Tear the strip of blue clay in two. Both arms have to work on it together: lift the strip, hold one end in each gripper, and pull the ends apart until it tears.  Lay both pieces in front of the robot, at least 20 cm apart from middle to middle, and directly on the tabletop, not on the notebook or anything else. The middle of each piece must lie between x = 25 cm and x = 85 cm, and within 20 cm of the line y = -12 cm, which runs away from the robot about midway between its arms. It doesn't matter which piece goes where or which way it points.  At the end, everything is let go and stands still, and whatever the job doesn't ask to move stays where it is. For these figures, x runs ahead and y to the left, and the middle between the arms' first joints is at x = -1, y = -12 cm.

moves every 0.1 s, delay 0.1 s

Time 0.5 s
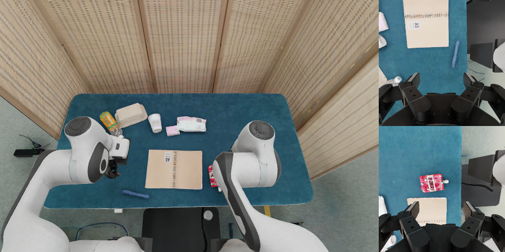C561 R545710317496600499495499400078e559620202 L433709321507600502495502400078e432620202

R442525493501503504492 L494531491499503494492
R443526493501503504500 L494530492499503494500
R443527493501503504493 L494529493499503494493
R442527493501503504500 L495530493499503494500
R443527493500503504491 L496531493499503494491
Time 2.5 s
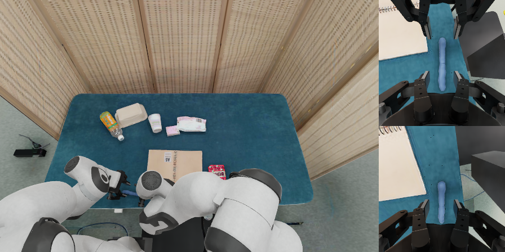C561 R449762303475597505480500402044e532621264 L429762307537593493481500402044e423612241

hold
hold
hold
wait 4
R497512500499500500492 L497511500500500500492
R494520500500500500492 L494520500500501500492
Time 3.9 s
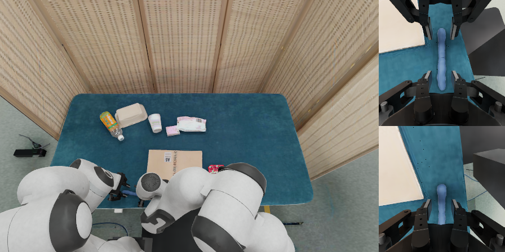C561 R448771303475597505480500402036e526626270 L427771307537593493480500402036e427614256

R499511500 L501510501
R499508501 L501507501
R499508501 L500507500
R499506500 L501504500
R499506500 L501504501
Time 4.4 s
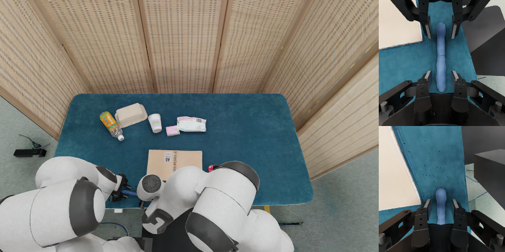C561 R448775303475597505480500402036e523628272 L427776306536593493480500402036e431616264

R499506501 L501504500
R499505500500500500464 L501504499500500499464
R499504500500500500464 L501502500500500500464
R499501501500500500467 L501499501500500499467
R499501500500500500476 L500498500500500500476
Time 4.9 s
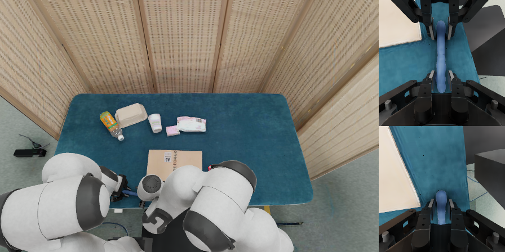C561 R448777303475597505480500402021e522629273 L427777306537593493480500402021e432616267

R499501499500500500483 L500498499499499500482
R499501499500500500483 L500498499500500500482
R499501500500500500483 L501498500500500499482
R500501500
hold
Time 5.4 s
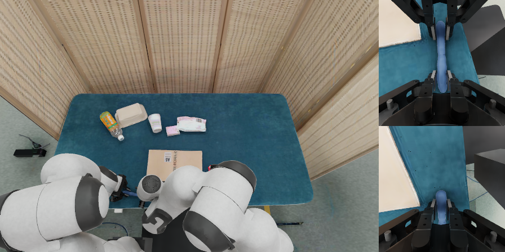C561 R447777303475597505480500402017e521629272 L427777306536593492480500402018e432616266

hold
hold
hold
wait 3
R500496500 L502495499
R499491500 L502490499
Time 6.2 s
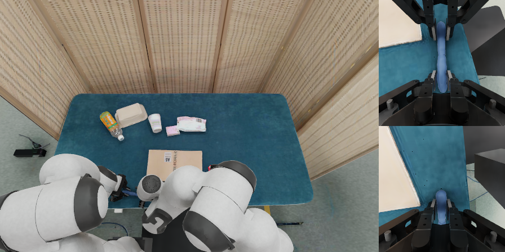C561 R447777303475597505479500402017e522629272 L427776306537593493480500402018e431616264

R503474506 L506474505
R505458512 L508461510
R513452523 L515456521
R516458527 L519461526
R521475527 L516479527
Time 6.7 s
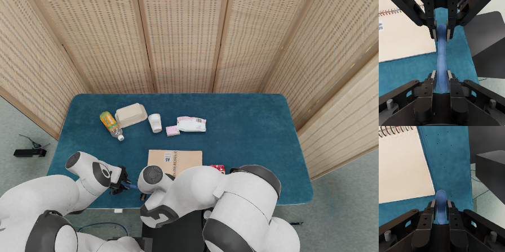C561 R451761310475597506479501402017e533622267 L431760313538592494480502402018e423612245

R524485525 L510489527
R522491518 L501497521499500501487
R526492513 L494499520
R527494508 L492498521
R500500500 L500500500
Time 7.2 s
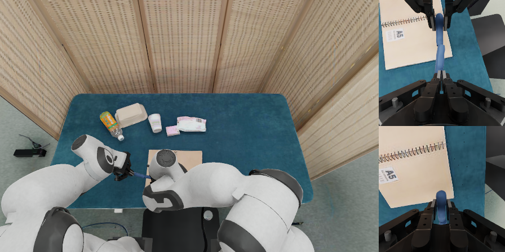C561 R463755321475597505479500402017e540618264 L434754326537593492480500402001e425612247

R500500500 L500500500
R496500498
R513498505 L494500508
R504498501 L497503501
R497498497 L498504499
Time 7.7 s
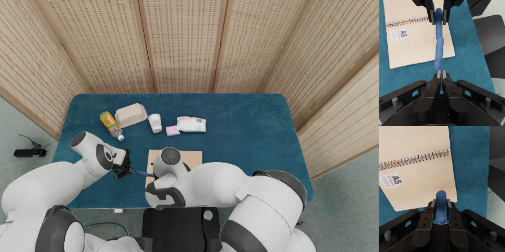C561 R465755322475597505480500402017e542618264 L434753327537592492480500402001e425612248

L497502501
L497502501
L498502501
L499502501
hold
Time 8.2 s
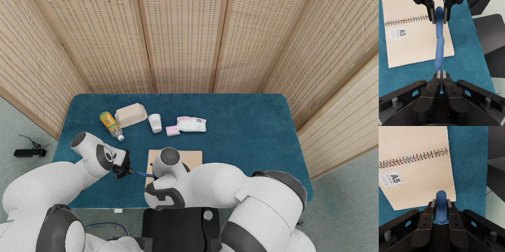C561 R465755322475597505480500402017e542618263 L434753327537593492480500402001e426612248

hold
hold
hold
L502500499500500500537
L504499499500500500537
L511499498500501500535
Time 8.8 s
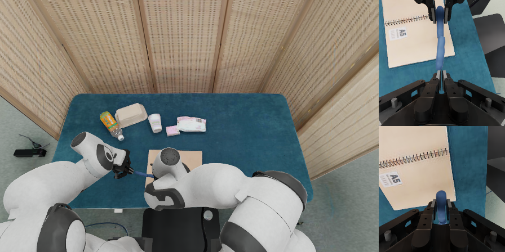C561 R465755322475597505480500402017e542618263 L434753327537593492480500402008e426613249

L518499497501502500526
L520502496501502500517
L516503496500501500508
L511503497
L507502500
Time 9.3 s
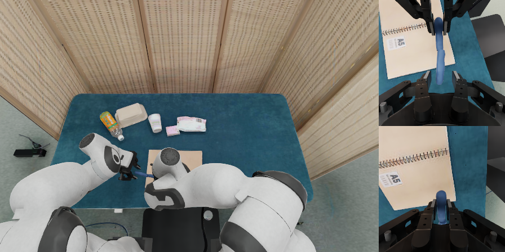C561 R465755322475597505480500402017e542618263 L442754325537593491476500403039e427612249

L505504500
L504506499
L505506499
L505505499501501500500
L503505500
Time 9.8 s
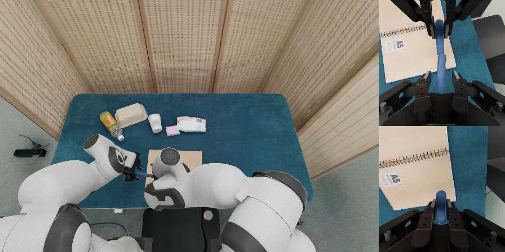C561 R465755322475597505480500402017e542618263 L444756325537593491476500403039e428613251

L502506499
L501505499
hold
hold
hold
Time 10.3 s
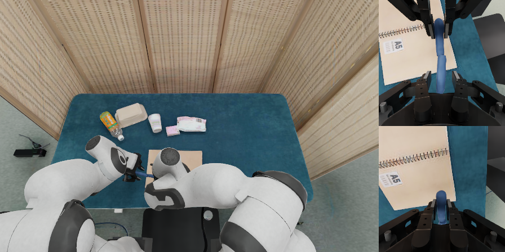C561 R465755322475597505480500402017e542618263 L445758325537593491476501403039e429613253

hold
L500499500500500500461
L500499500500500500461
L500499500500500500464
L500500500500500500474
L500500500500500500483
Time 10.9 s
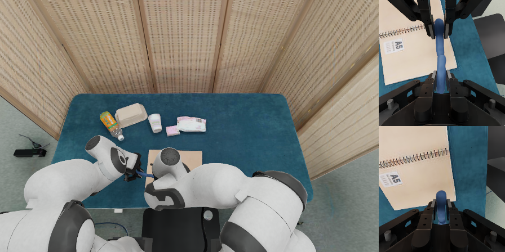C561 R465755322475597505480500402017e542618263 L445758325537593492476501403016e429613253

L500500500500500500484
L500500500500500500484
L500500500500500500484
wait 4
R503500500 L497500501
R507500500 L495499503
R517500504 L490497510
R525499507 L488496516
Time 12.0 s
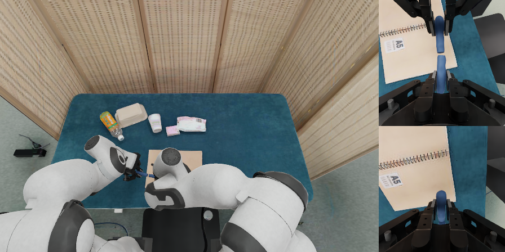C561 R467755322475597505479500402017e542617263 L444758326537593492476501403016e429613253

R527498510 L487496519
R524498509 L489497517
R519498507 L490497514
R515499505 L492498511
R511498504 L495498509
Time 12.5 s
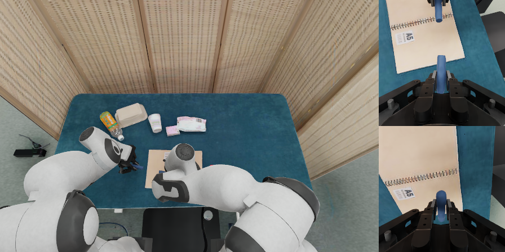C561 R478755326475597505479500402017e545616260 L438755334537593492476501403016e430614257

R509499504 L497499508
R508499505 L497499507
R508499505 L496500506
R507499504 L497499506
R507499504 L497499506
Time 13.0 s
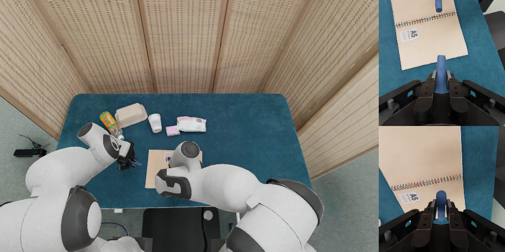C561 R482754328475597505479500402017e545615259 L437754337537593492476501403016e431614259

R507499503 L497499506
R506499503 L497500504
R503499502 L499501502
hold
hold
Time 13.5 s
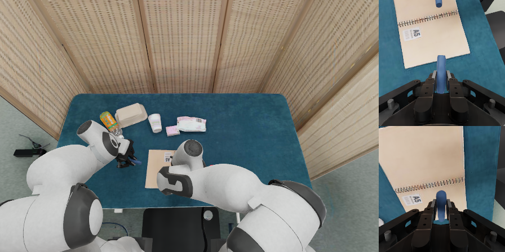C561 R485754330475597505479500402017e546615259 L436754339537593492476501403016e431615261

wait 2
R506500509 L502501508
R512501517 L506500516500500501490
R520502531 L511501528500499502490
R524503537 L514502534500499503490
R528504544 L515505539500499503490
R529506546 L515506541500498503490
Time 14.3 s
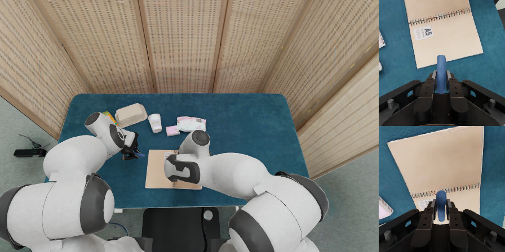C561 R494754343475597506479500402017e549617265 L440754351534594492476501403016e436617269

R529509547 L515510542501498502490
R529512547 L515512542501499502490
R529516545 L514519539500499503490
R528520544 L513522538500499503490
R523526537 L511526529500499502490
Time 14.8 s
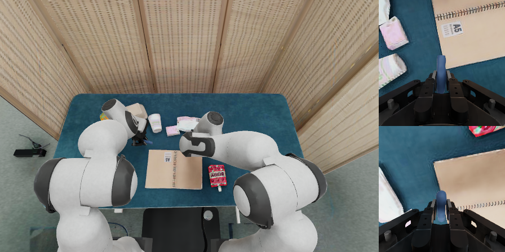C561 R509760366475597505479500402017e555624281 L446761371529596494478500402016e444626284

R518529531 L507528523501498502490
R511529520 L503526513
R507527514 L503523509
R502520506 L502515504
R500515503 L500511503
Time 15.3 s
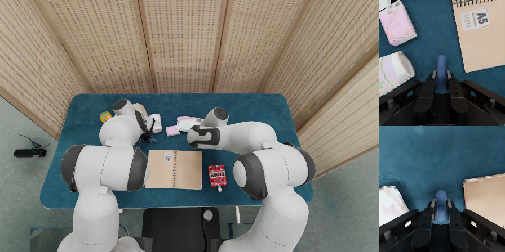C561 R516773378475597505479499402017e559635295 L449774380526596494480500402016e449636295

R500508502 L500506502
R501506502 L500504501
R500503502
R500503501
R500503500
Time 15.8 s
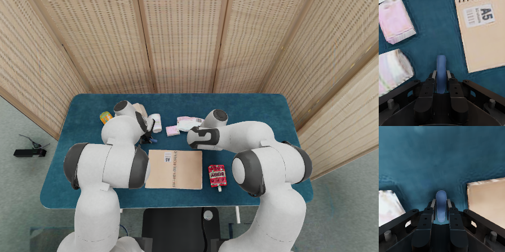C561 R516776378475597505480500402017e559637297 L449777380526596495480500402016e449638297

R500502500
R500502501
R500502500
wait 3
R500501500500500500517 L500499500500500501519
R500501500500500500517 L500499500500500501519
R500500500500500500517 L500499500500500501519
R500499501500500500510 L500498499500500500510
R500485499500500500505 L499486499500500500506
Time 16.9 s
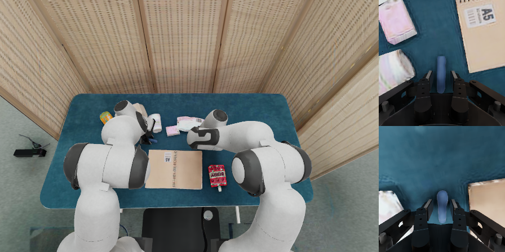C561 R516777379475597505480500402034e559637296 L449777380526596495480500402034e449637296

R500472500 L500473499
R507453499500500500533 L492455499500500501534
R514444497499500500530 L485447498499500501529
R525451497499500501531 L475454498499500500531
R529462497499500501523 L471463498499500500522
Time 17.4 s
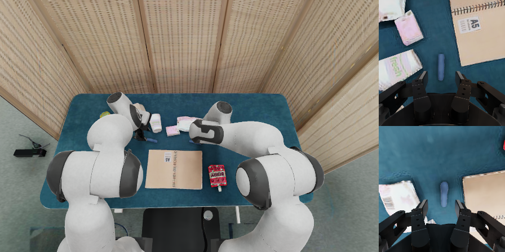C561 R520759379476597506479501402054e559629288 L445758380526596496480501402055e445630289

R517483498500500501514 L481485499499500501513
R504495498500500500506 L496497499
R494500498 L505503500
R498499499 L501503501
R502498501 L498500501
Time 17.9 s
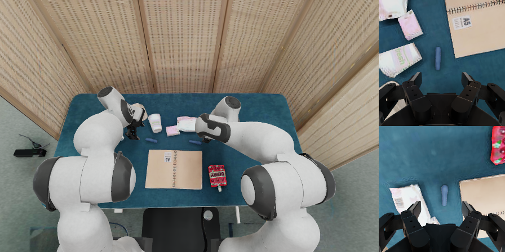C561 R526752379475597505479500402073e560625282 L440752380526597495480500402072e442626285

hold
hold
hold
hold
hold
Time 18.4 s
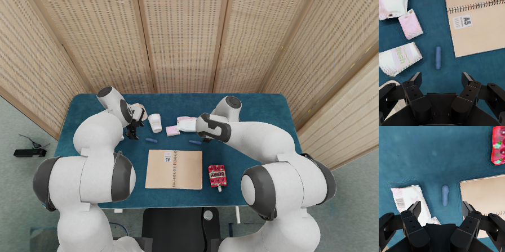C561 R526752379475597505479500402073e561625282 L439752380526597495480500402072e442626285

hold
hold
hold
hold
hold
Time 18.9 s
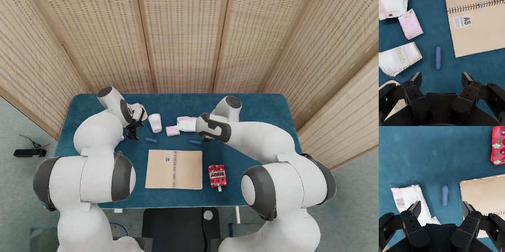C561 R526752379475597505479500402073e561625282 L439752380525597495480500402072e442626285

hold
hold
hold
hold
hold
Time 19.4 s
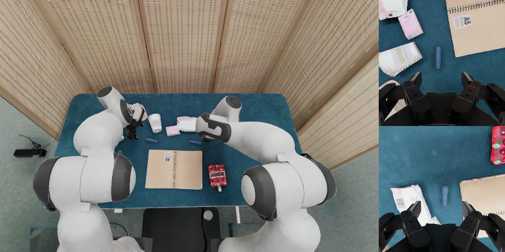C561 R526752379475597505479500402073e561625282 L439752380525597495480500402072e442626285

done
